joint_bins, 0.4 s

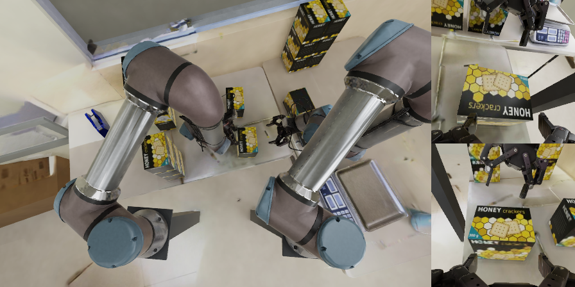R joints 60 -30 122 -156 -57 45, 437 -232 161, -1 65 -76, 100 6 3, 88. L joints 58 -23 109 -184 -127 -136, 423 -70 159, -27 -55 -79, -94 -4 35, 88. Camera 83 1 1175, 29 4 -96, -1 -100 -4

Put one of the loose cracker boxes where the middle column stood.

129 130 130 122 129 130 255 129 129 128 131 126 132 255
